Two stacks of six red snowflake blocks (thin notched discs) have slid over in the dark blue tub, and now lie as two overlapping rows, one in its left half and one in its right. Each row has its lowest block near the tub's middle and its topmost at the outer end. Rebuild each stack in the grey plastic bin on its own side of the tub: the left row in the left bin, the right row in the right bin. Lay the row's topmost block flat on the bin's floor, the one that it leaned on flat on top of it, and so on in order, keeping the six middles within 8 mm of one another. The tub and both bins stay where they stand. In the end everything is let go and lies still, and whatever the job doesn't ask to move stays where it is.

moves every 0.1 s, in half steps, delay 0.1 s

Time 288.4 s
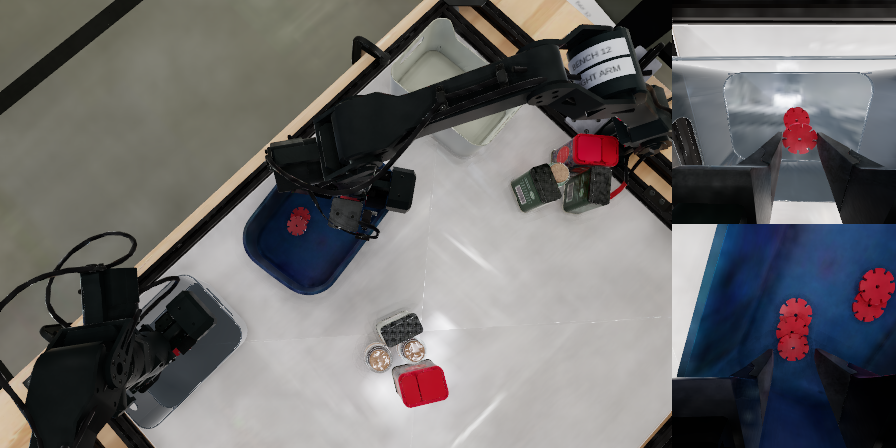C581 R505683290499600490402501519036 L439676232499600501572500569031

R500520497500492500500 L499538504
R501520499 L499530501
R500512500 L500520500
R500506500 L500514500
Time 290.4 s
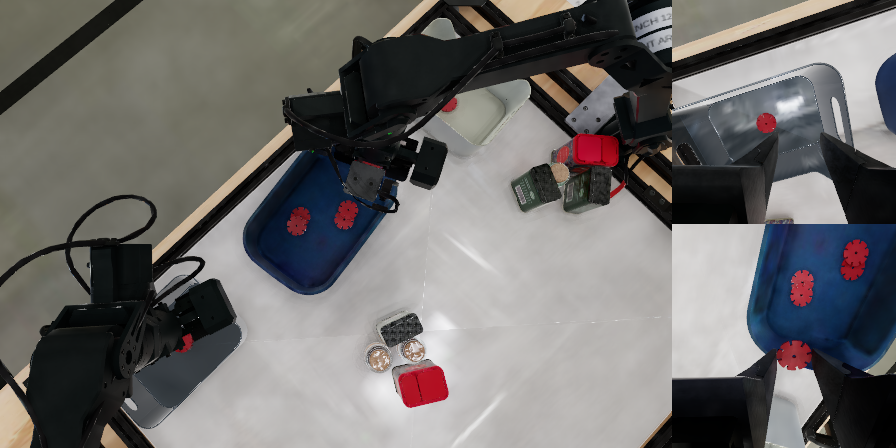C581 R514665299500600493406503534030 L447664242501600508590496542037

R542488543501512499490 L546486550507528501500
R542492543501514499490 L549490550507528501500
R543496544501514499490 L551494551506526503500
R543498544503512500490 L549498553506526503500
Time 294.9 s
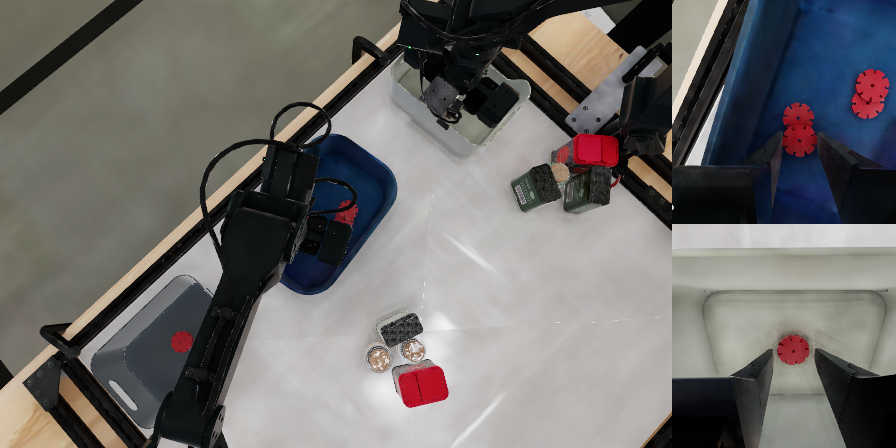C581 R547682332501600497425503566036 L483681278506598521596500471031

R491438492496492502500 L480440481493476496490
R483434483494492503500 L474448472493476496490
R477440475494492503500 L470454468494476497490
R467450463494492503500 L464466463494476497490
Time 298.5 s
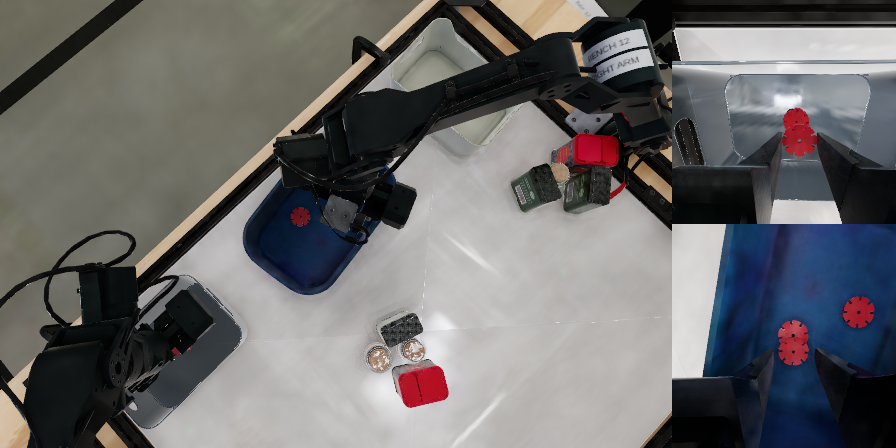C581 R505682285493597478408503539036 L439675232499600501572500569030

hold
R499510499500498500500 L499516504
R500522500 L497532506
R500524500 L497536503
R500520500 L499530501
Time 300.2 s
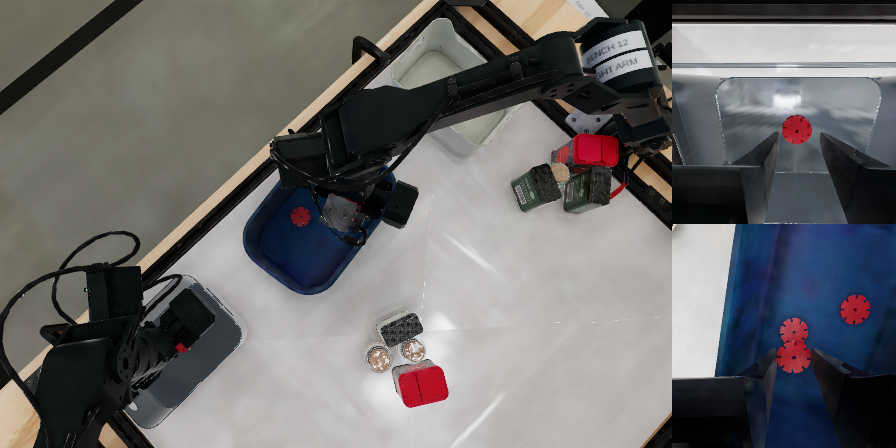C581 R506678286495598480409504541030 L439679233499600502573499569037

R522448526504508498490 L520436525504508501500
R528452532503506497490 L529442530503508503500
R535462539503506497490 L538452542506508503500
R538468542504508496490 L541464547504508504500
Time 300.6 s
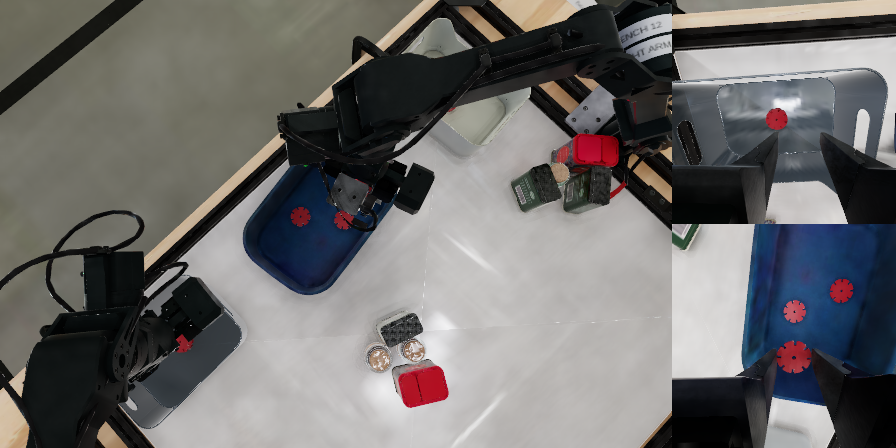C581 R510668291496598483411504546030 L444667239498600505577498564037

R541478544506508497490 L545476551504508504500
R541482544504508498490 L548482551503510503500
R542488546504506498490 L549488553504510501500
R541490547504506498490 L549492553506508503500
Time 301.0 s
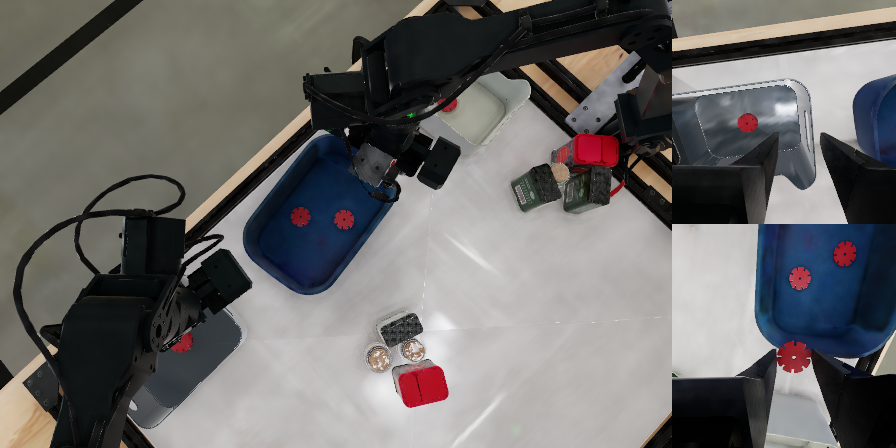C581 R518664300497599486414505551030 L453662249497600508581498558037

R541494547504506496490 L549496553504508504500
R541496547504508496490 L548498554504508504500
R544498547504508498490 L548500554503508503500
R544500547504506498490 L549502555503508503500
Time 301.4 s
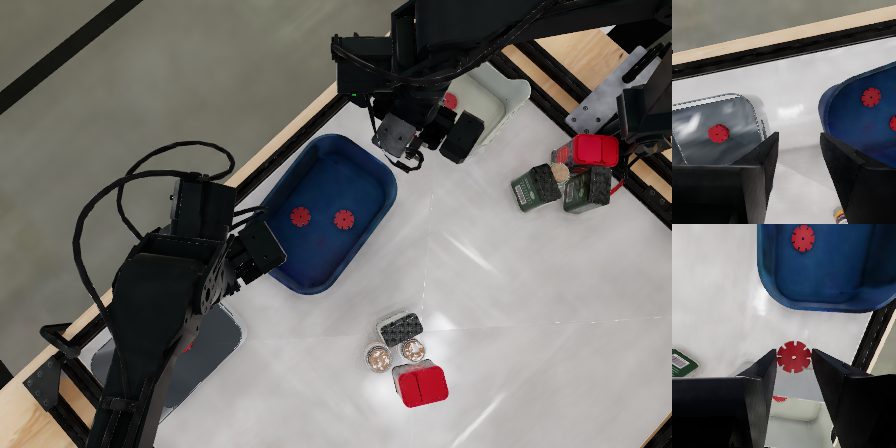C581 R526663309499599489417505555030 L463662259495599511585498553037

R541502547504506498490 L549504553504508504500
R541502547504508498490 L549506553506508503500
R542506546504508498490 L548512554506508503500
R542510546504506498490 L548516554504508504500
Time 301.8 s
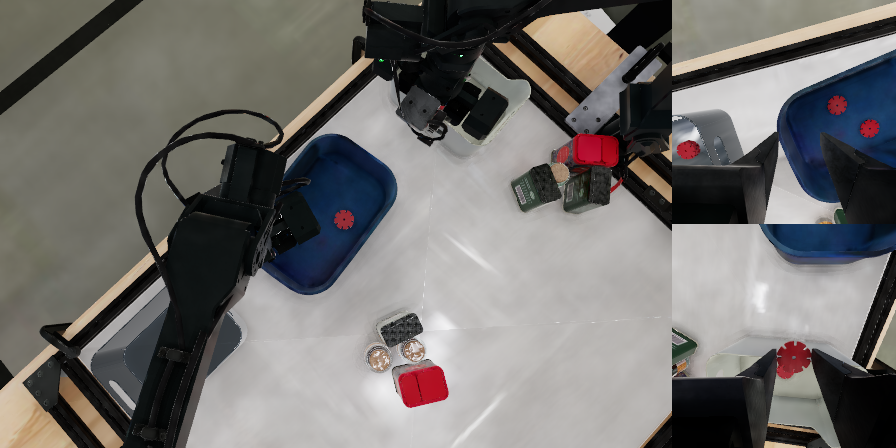C581 R535663319500600492420504559030 L473664270494599514588498548037

R541516544506506497490 L545528548507508504500
R538520542506506497490 L542532546510508501500
R523512525 L526522528507506501500
R516516518501504501490 L517526519504504501500
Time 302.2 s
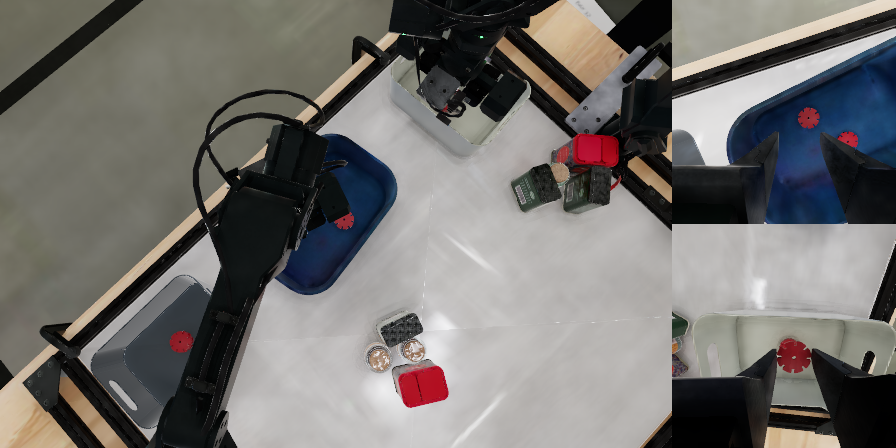C581 R543666327501600496422504563030 L481669279493598519590498543037

R516522518501504501490 L515532517503504503500
R517524519501504499490 L515536517
R510514512 L512524511501504501500
R506514506501502499490 L507520507
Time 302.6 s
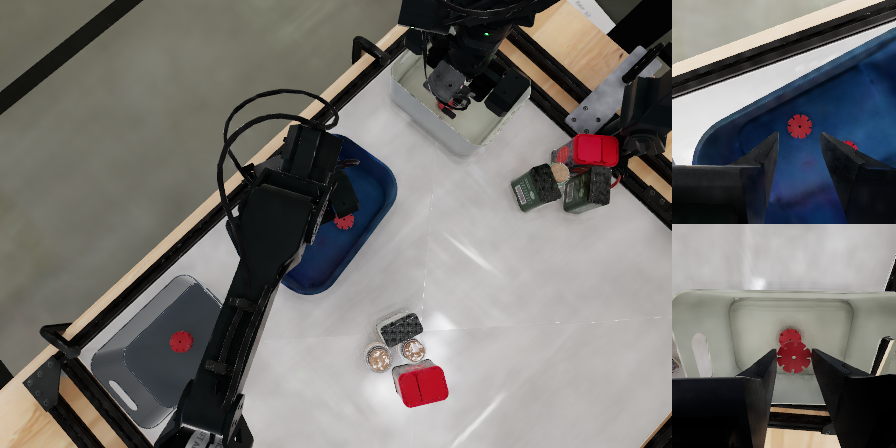C581 R546670331502600497424503565030 L484675282493598521591498541037

R504514504 L504520504499502501500
R503514506 L501518501
R501512501 L501514501
R501510501 L501514501499502501500
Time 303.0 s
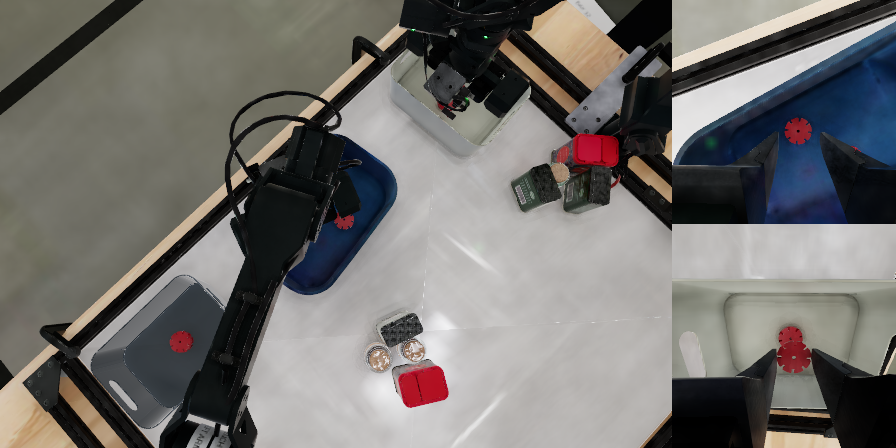C581 R547673332502600497424503565030 L484679283492598520592499540037

R501508501 L501512501
R501506501501502501490 L501512501
R501508501 L500510500
R501506501 L501510501499500501500
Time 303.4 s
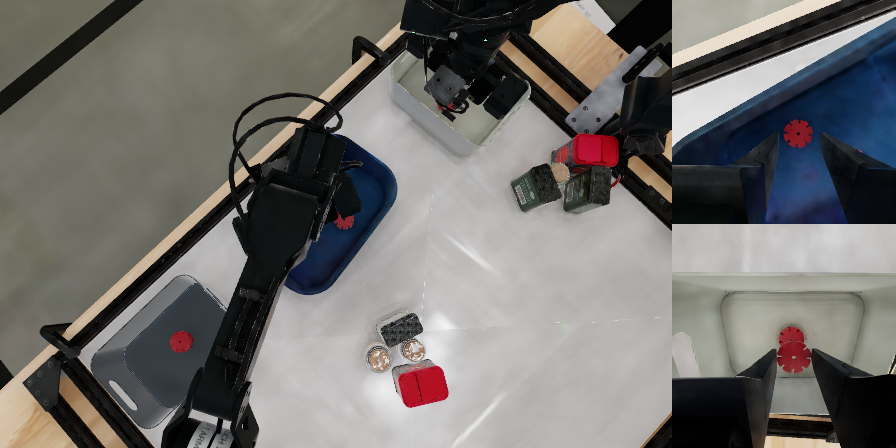C581 R547675332502600497424503566030 L485681283492598520592499539037

R500502500 L501506501
hold
hold
hold
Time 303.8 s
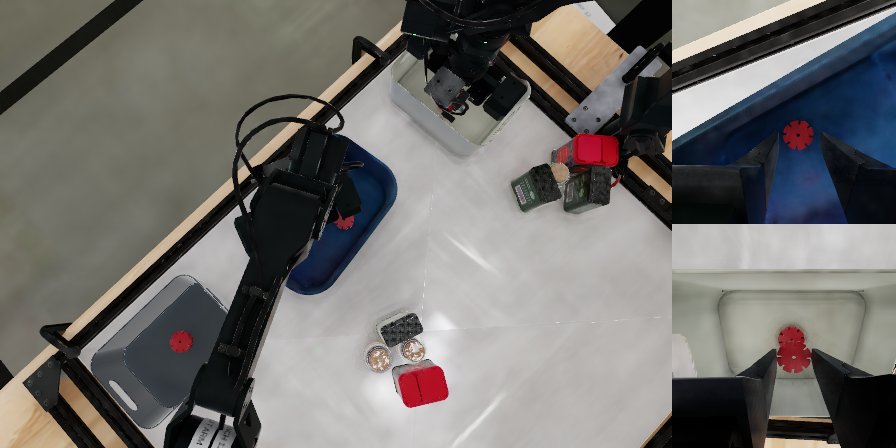C581 R547676332501600498425502566030 L485682283492598520592500539037

hold
R499516499 L501508501500492500500
R496532499 L500518500499482499500
R497536497 L500520500500486500500
R499530499 L500516500
R500522500 L500510500
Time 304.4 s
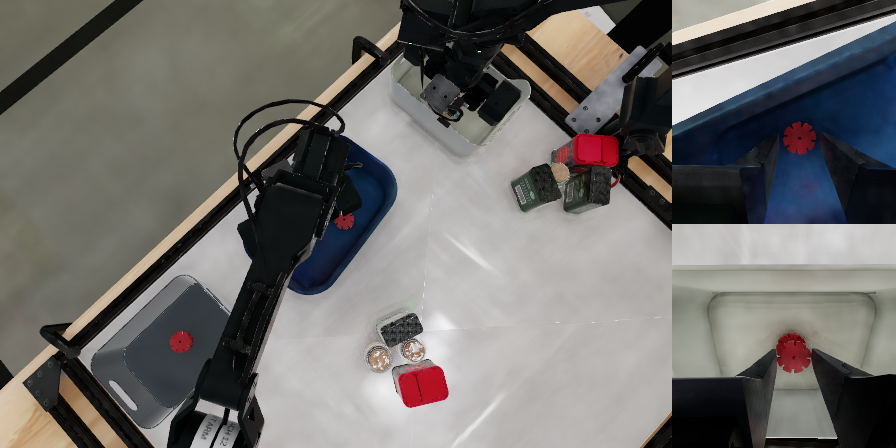C581 R547681332501600498425502566030 L485685283490598519588500547037

R501516499 L499508501
R500506500500500500507 L500504500
L499504499
R500500500500500500514 L499504499499498499485
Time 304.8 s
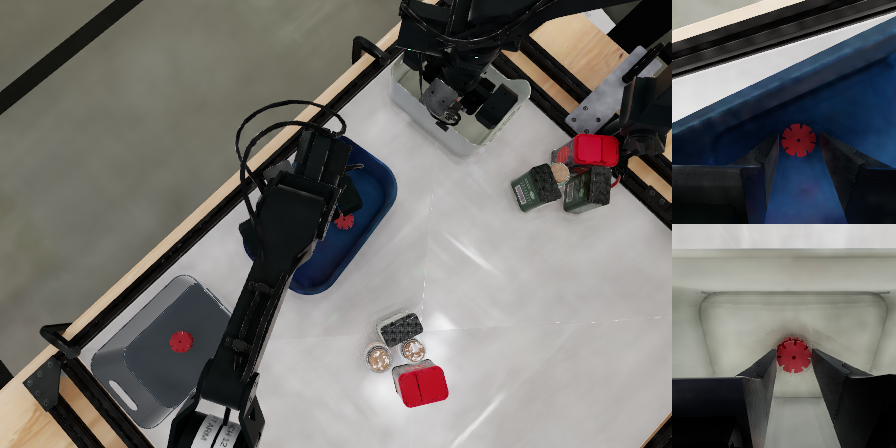C581 R547684332501600498425502566030 L485686283490598519589500546037

R500500500500500500506 L500502500499498499485
L499504499499500501491
L500502500500500500492
L499502499500500500492
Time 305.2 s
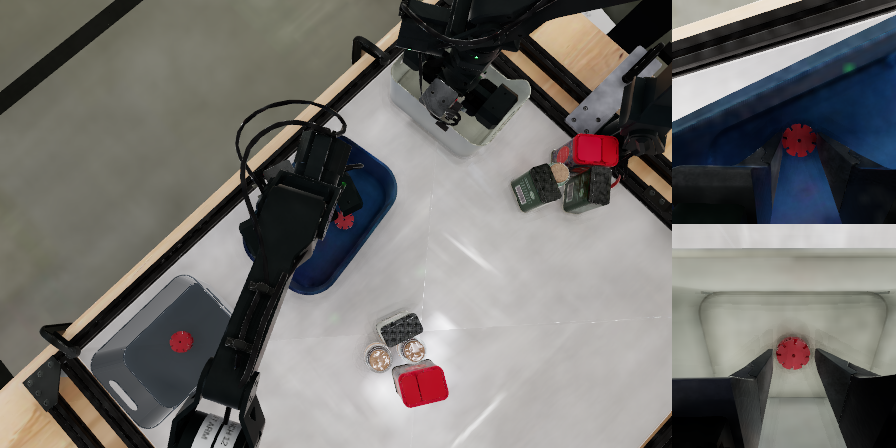C581 R547684332501600498425502566037 L485686283490598519589500546030

L497502500499500501492
hold
R500496500
R500492500 L500498500
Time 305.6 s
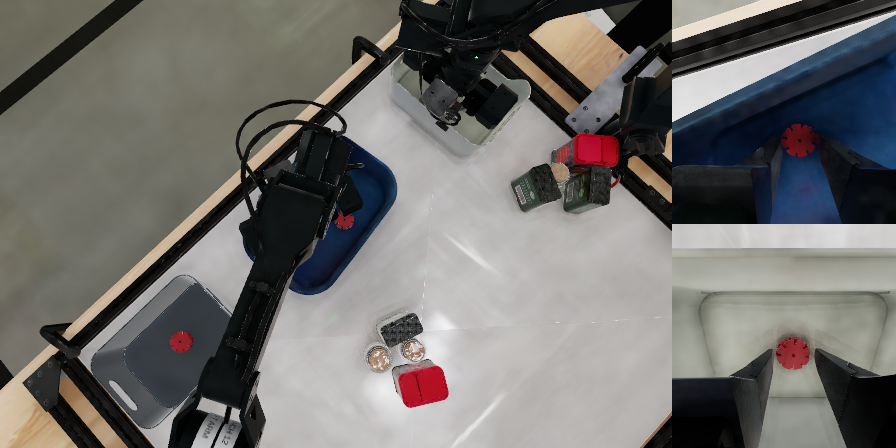C581 R547684332501600498425502566037 L485686283490598519589500546030

R500480500499504499500 L500488500501498499490
R499470499500510500500 L500476500
R496452496500518500500 L497454497503496497490
R493440493501522499500 L497434494506494494490
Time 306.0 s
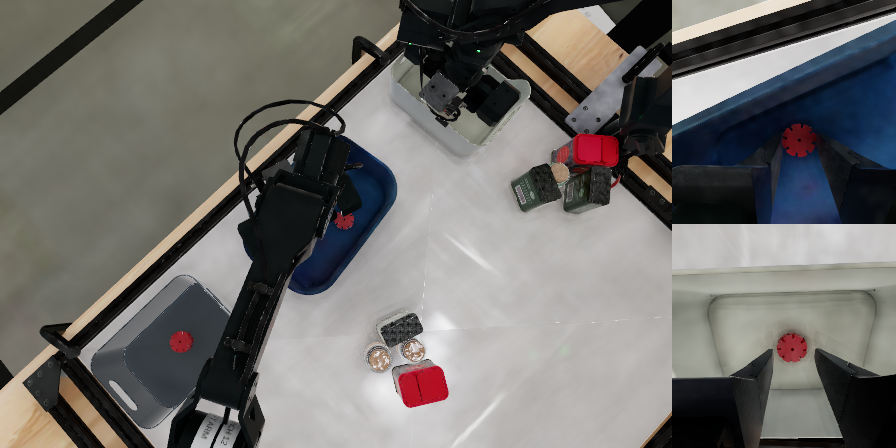C581 R546679332502600498428503569037 L485684283490598519588500547030

R484434485500524500500 L486432486504494496490
R478438476500526500500 L480436478500494497490
R469446465499526499500 L471446470493494499490
R464454460499524499500 L468454464490494499490
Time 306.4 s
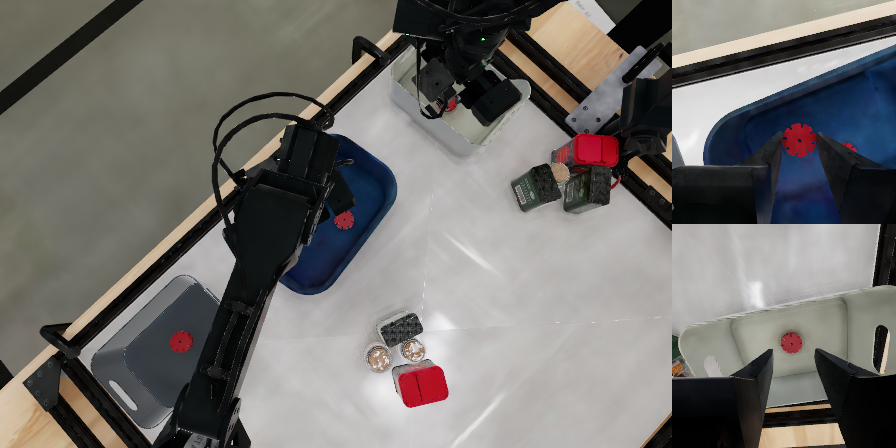C581 R543667328502600498441503581037 L482672280491598519586498551030

R462468453500524497500 L462462458493494499490
R459474450500526500500 L461468454497494497490
R456482447500526500500 L459478453497494497490
R455486449500526500500 L458480454499494499490
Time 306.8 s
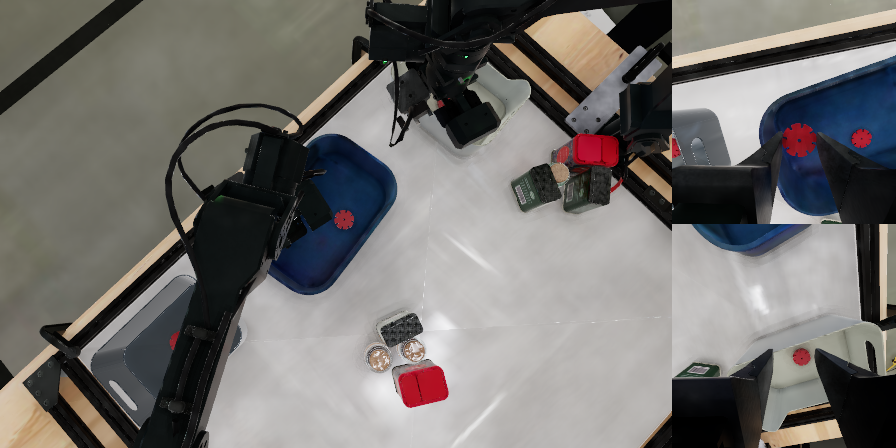C581 R535661319502600498456503590037 L474665271491599513584500555030

R455494449500524497500 L456486453499494499490
R455496449500524497500 L456490453500494497490
R456500447500526497500 L456494450497494497490
R455500446500526500500 L458496451497494497490
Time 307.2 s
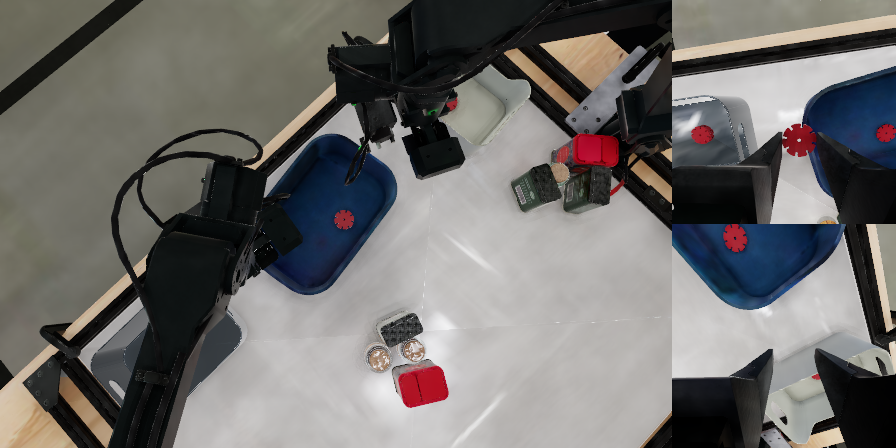C581 R526660308503600499472502596037 L465663262492599511581500559030

R453502447500526500500 L456494453499494499490
R453504447500524500500 L456496453499494499490
R453508447501524499500 L455496452499494499490
R456512447500526497500 L455500452499494499490
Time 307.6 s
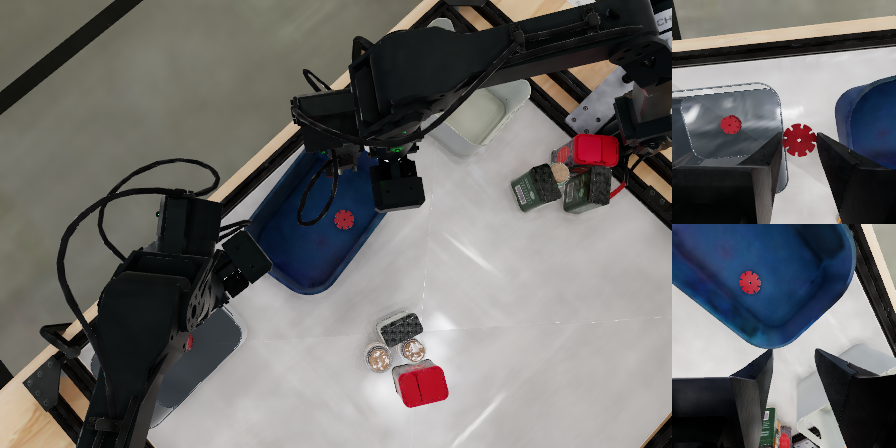C581 R517661298503600499489501599037 L456662252493599509578500562030

R458520449499526499500 L456502453500494497490
R459526450500526500500 L456506453499494499490
R462536456500524500500 L458510454499494499490
R465542461501524499500 L459514456499494499490
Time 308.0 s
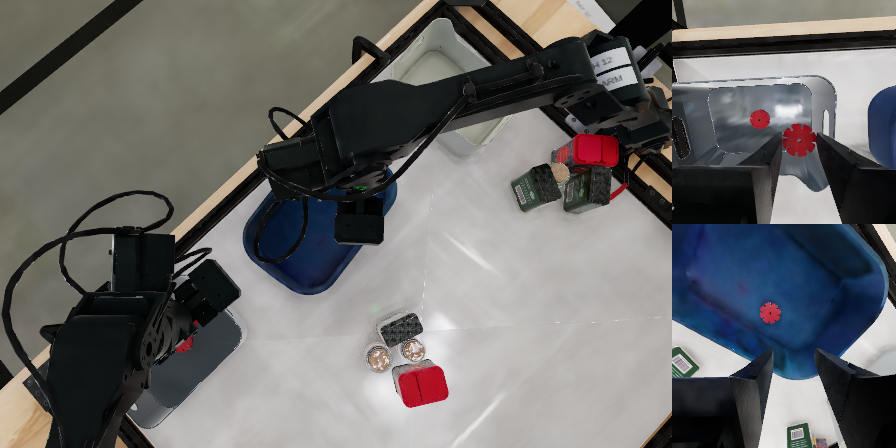C581 R508666288503600499507501600037 L447664242494600507575500566030

R480528478500514500500 L475508474
R488528486500512500500 L483512481499498499490
R491536489499514499500 L483518481
R490536488499514499500 L481520479499496499490
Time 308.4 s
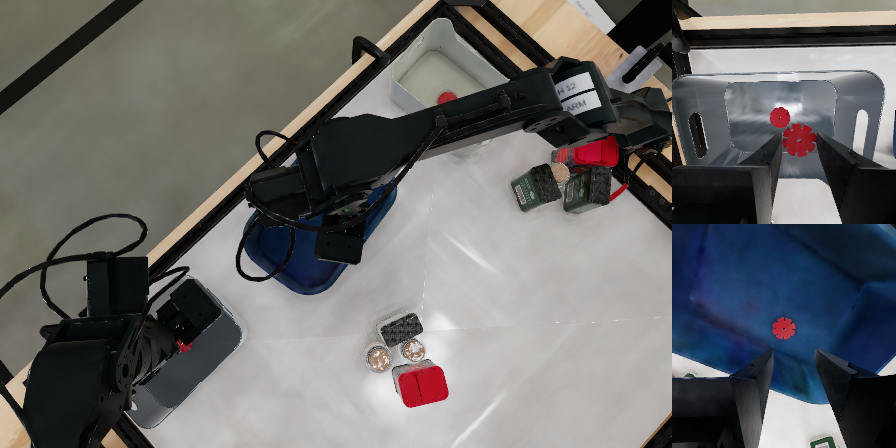C581 R504672283504600499518500598037 L442667236494600505574501568030

R494526492501510499500 L487512488
R496520496501506499500 L494512494
R499520499 L496514499
R499518499499504501500 L497512497
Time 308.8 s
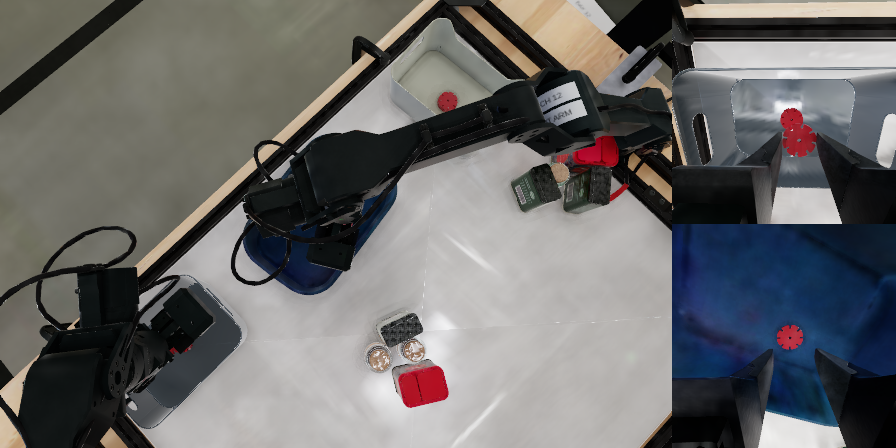C581 R504678282505600499524500597037 L439670234495600505572500569030

R500514500 L497508497
R499510499500504500500 L497506500
R500510497 L500506500
R500510500 L499506501
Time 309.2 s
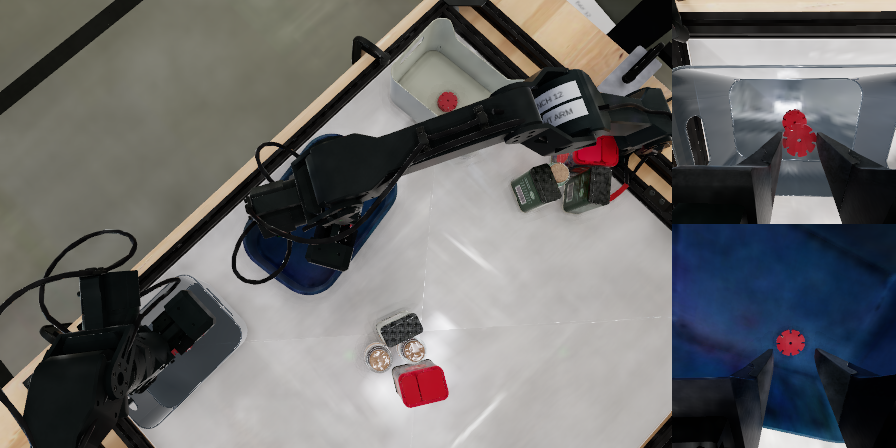C581 R503681282504600499527500596037 L439673233495600505572500569030

R500510500 L497506500500498500490
R500510500500502500500 L497504500
R500504500
hold
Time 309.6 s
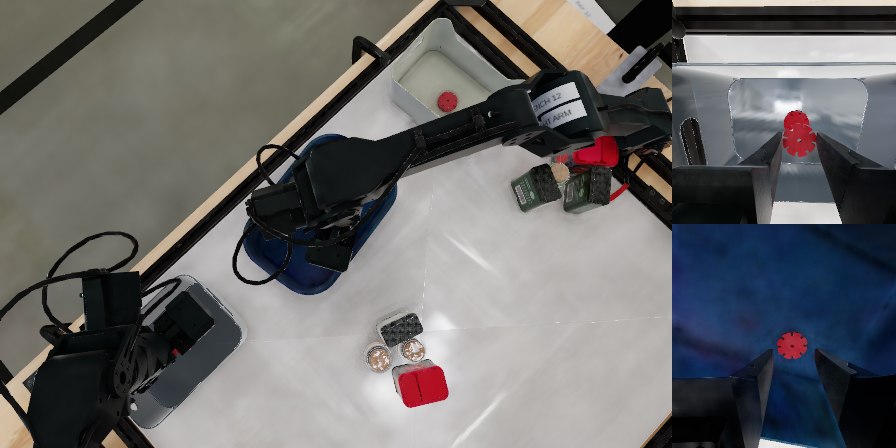C581 R503683282504600499527500596037 L438675233495600504572501569030

L501496501
L501496501
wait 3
R499512499 L500516503
R499522499 L499532504
R501522499 L499536501
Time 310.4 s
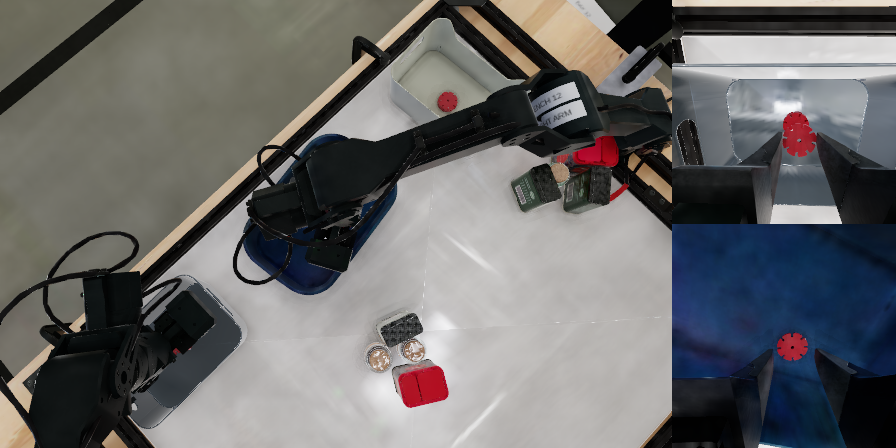C581 R503684281504600499528500596037 L438676233495600505572500569030

R501520499 L499530499
R501514499 L500522500
R500508500 L500516500
R501506501 L500508500500500500508
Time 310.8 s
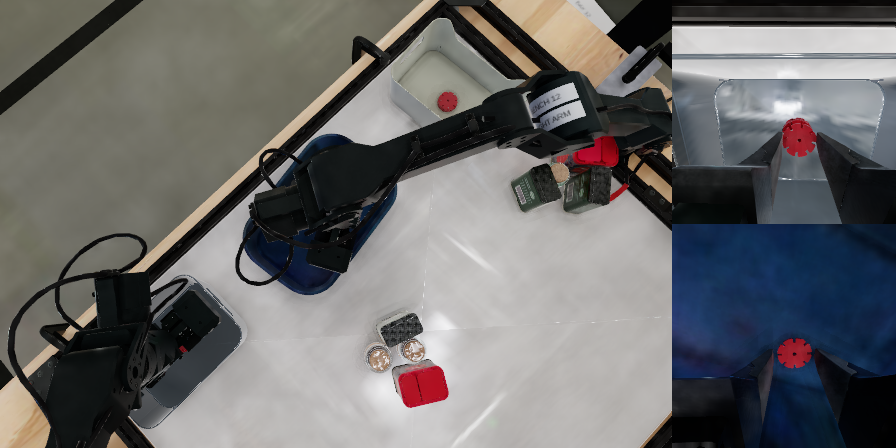C581 R503687281504600499528500596036 L438682233495600505572500569030

R500506500
R501504499500500500484 L499502499500500500514
R500506500501502499484 L499502499500500500507
R501506501501502499490
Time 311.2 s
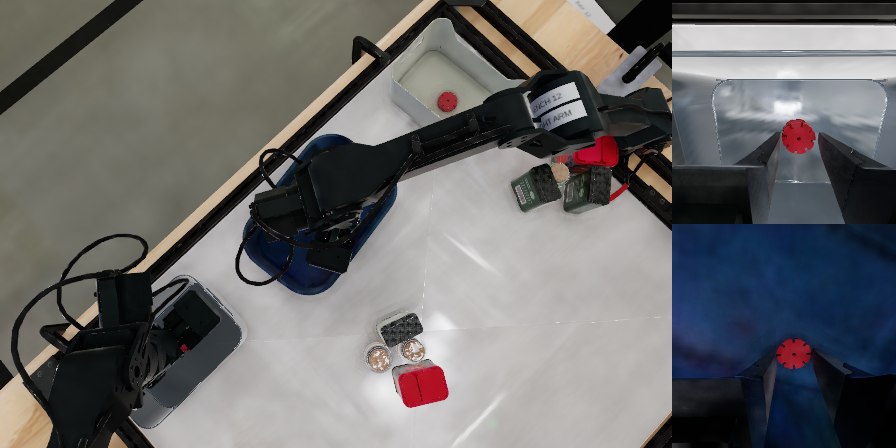C581 R503687281503600499528500596031 L438682233495600505572500570037

R500506500501500499491
R503506500499500499491
R501504501
R501504501
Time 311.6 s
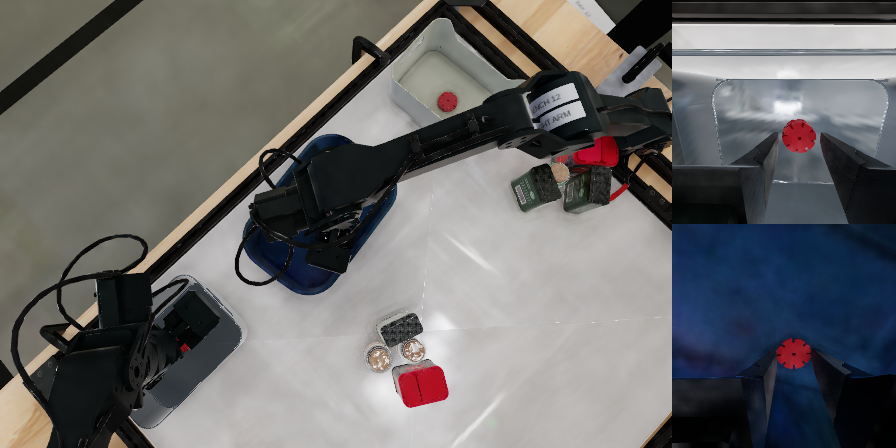C581 R503687281503600499528500596030 L438682233495600505572500570038

L500496500
L500492500
R500488500501494499490 L501480501
R500476500500488500490 L500472500
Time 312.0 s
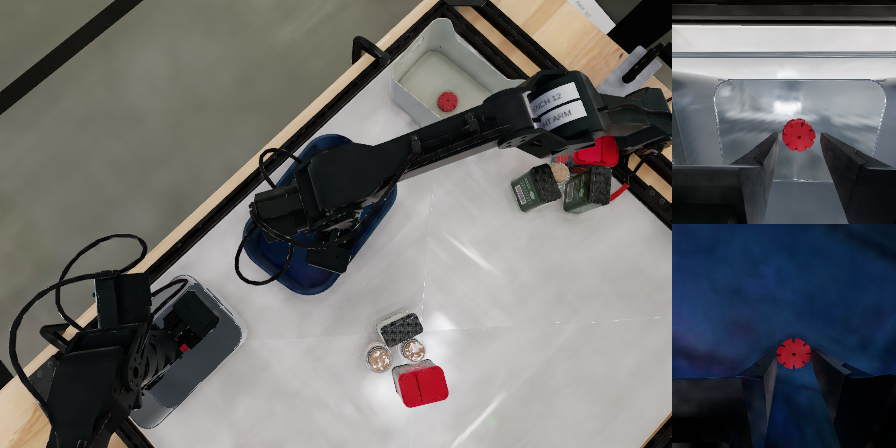C581 R503687281504600499528500596030 L438681233495600505572500570038

R503454503500480500490 L500454500
R507434507499476501490 L500442500
R510426515499474504490 L500434500500500500510
R522434524500472503490 L500432500500500500510
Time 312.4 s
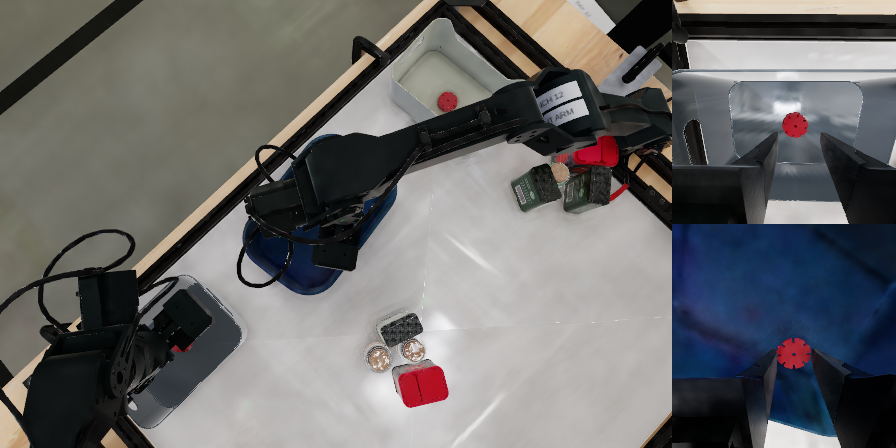C581 R504678282505600499515500599030 L438672233495600505572500570039

R529444533500472503490 L500434500500500500529
R536452543500472500490 L501432501500500500523
R541464550500474500490 L500446500500500500525
R542472551500474503490 L500460500500500500513
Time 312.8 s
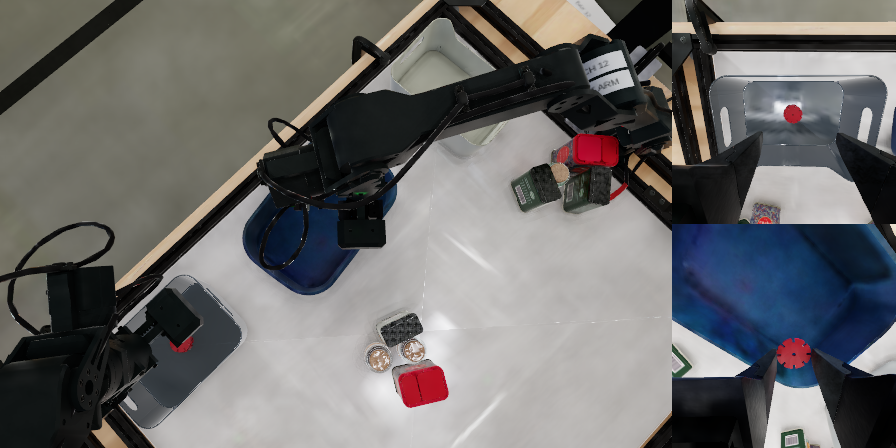C581 R510667289504600499495501600030 L438659234495600505572500569070

R545480551500474503490 L500482500500500500507
R544484553500472503490 L500494500
R547492553499472501490
R548496554499472501490
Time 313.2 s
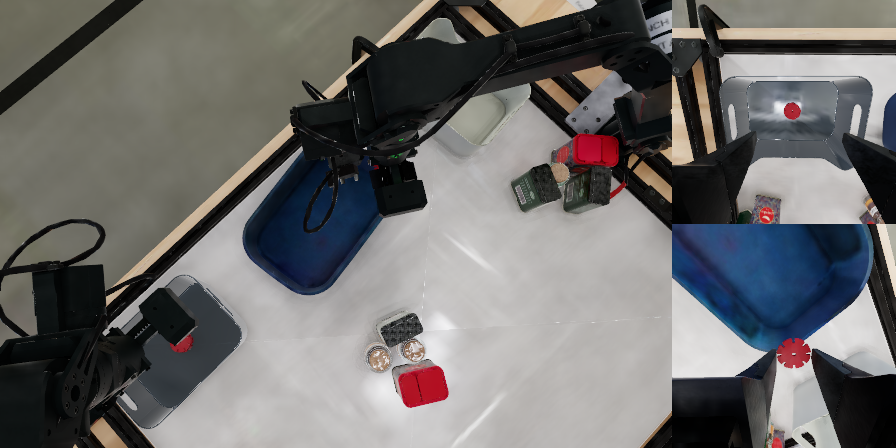C581 R519663300504600499477502597030 L438655234495600505572500569080

R548496554500472503490
R547496555500474503490
R545498554500474503490
R547500553499472501490
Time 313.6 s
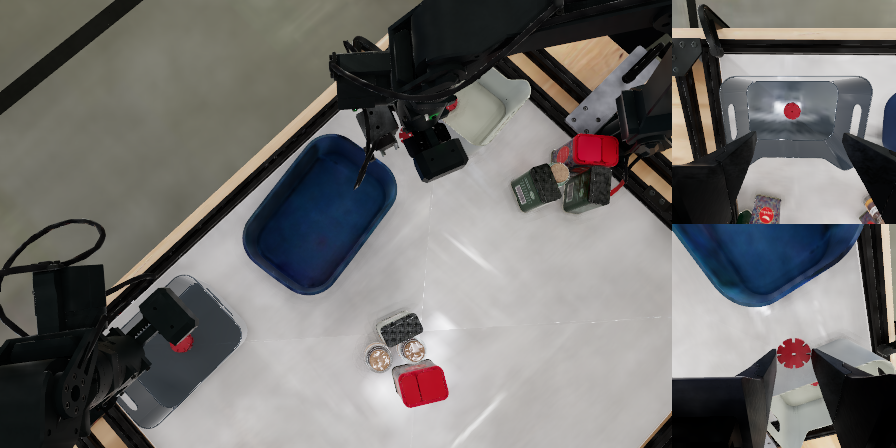C581 R528663311503600498459503591030 L438655234495600505572500569080

R548504554501472501490
R548506554501472501490
R545512554500472503490
R542516551499474501490
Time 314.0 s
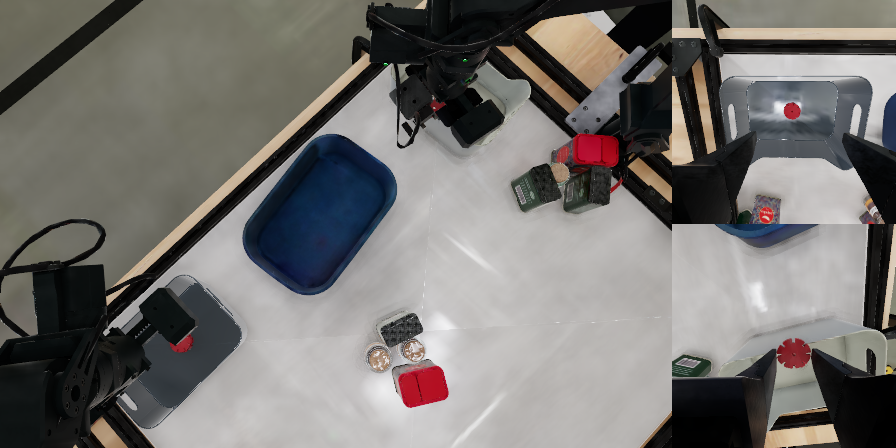C581 R538664322503600498442503582030 L438655234495600505572500569080

R526512530499484501490
R519516521500486503490
R519520521500486503490
R522522524501484501490
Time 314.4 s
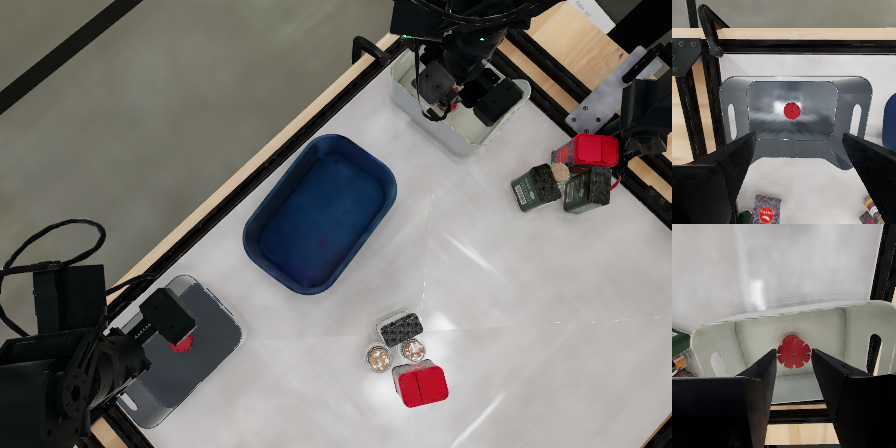C581 R543667328502600498433503574030 L438655234495600505572500569080

R515514517501490501490
R507514510500494500490
R503516506500496500490
R503516503500496500490
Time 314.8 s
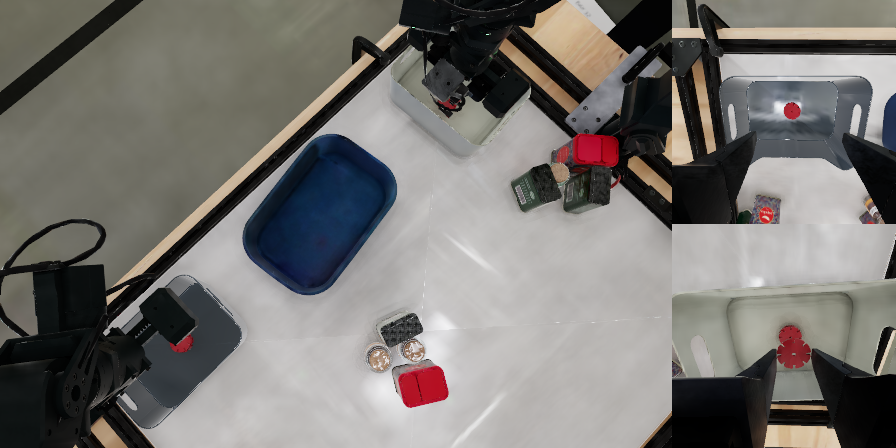C581 R546671331502600498428503569030 L438655234495600505572500569080

R503514503499496501490
R503510503
R503510503500496500490
R501508501
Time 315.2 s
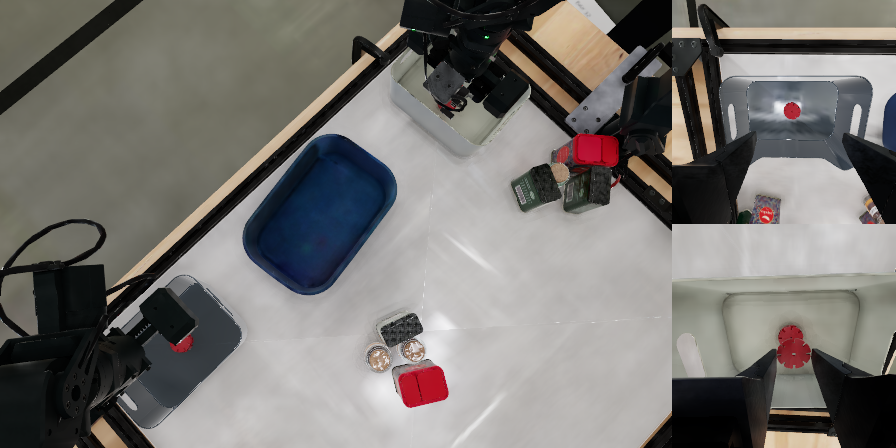C581 R547674332502600498426503568030 L438655234495600505572500569080

R501508501
R501508501500498500490
R500504503
hold
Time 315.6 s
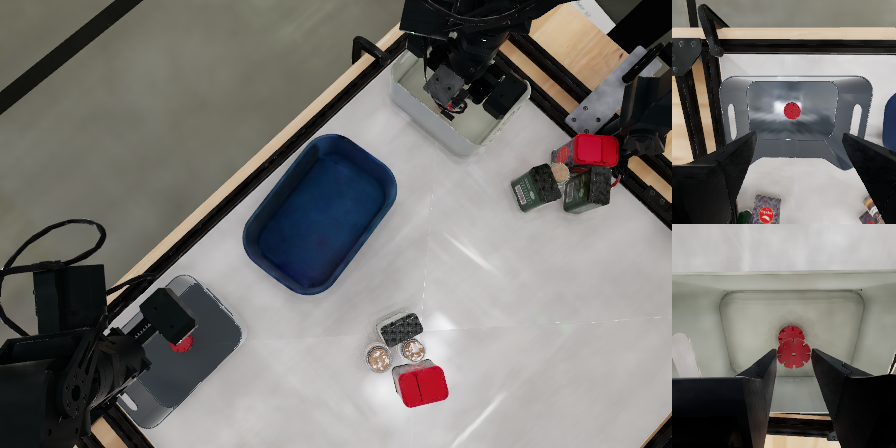C581 R547675332502600498425503566030 L438655234495600505572500569080

hold
hold
hold
R499516499
R499532499
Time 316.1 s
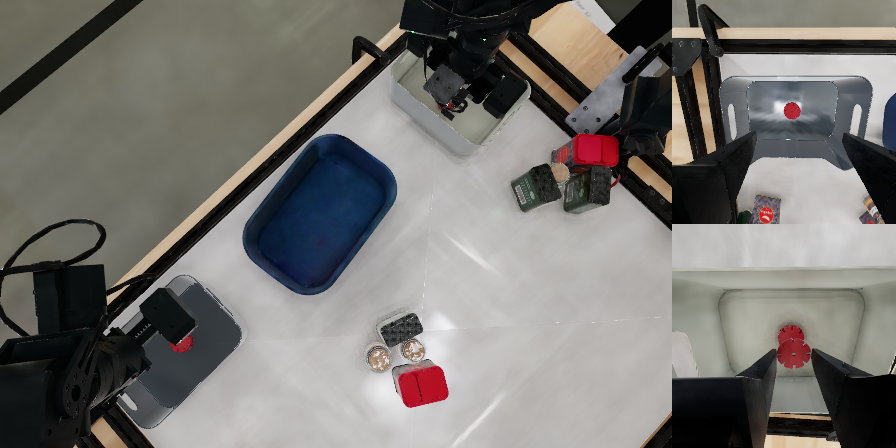C581 R547676332502600498425503566030 L438655234495600505572500569080

R500536500
R500530500
R500520500
R501514499
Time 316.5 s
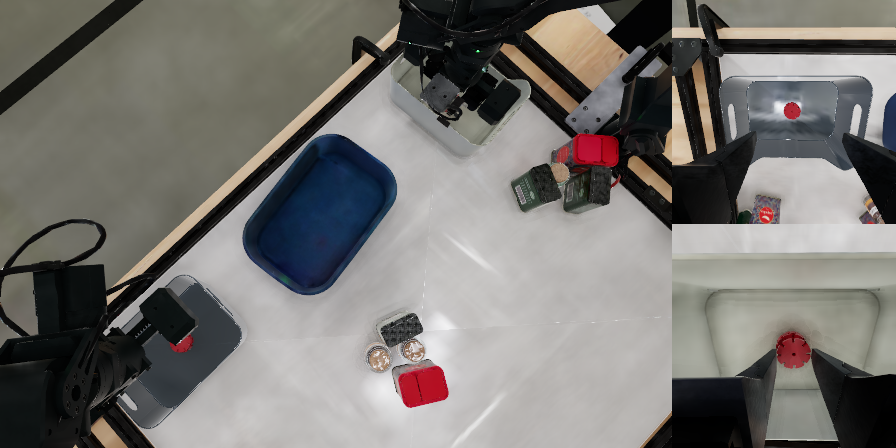C581 R547682332502600498425503566030 L438655234495600505572500569080

R500508500500500503507
R500504500
R500500500500500500514
R500500500500500500505
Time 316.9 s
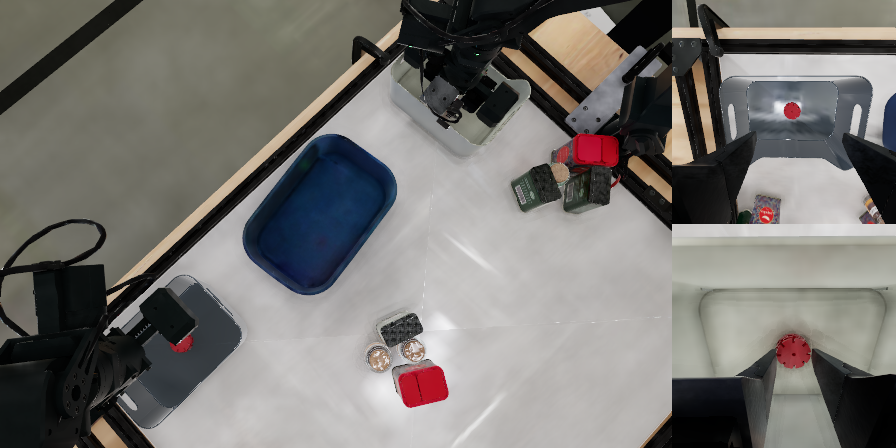C581 R547683332501600498425502566032 L438655234495600505572500569080

hold
hold
hold
hold
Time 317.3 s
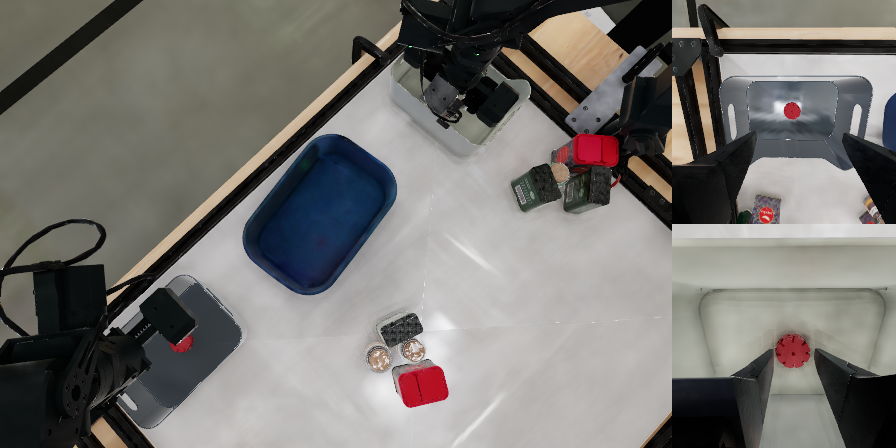C581 R547683332501600498425502566036 L438655234495600505572500569080

hold
R500494500
R500492500
R500480500
R500472500
R497454500
R499440501
